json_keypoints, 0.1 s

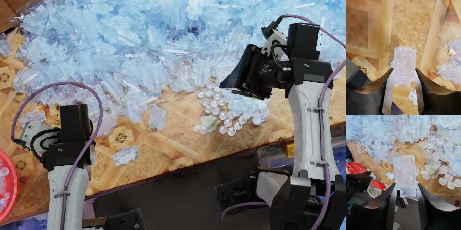R 250 -187 142, 43 49 -76, -37 -67 -64, 32. L 202 205 59, 23 38 -90, 82 -57 -3, 32. Camera 61 4 1058, 17 -5 -98, -28 -96 0
{"right": {"points": [198.1, -245.3, 232.4, 259.9, -169.2, 158.4, 240.7, -204.1, 124.8]}, "left": {"points": [174.3, 160.4, 166.3, 223.2, 190.5, 57.8, 180.8, 220.3, 59.3]}}

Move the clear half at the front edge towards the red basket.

{"right": {"points": [199.2, -223.0, 245.3, 253.2, -132.9, 183.7, 237.3, -154.9, 151.8]}, "left": {"points": [176.9, 162.9, 150.2, 221.7, 194.1, 41.3, 188.3, 217.9, 42.1]}}
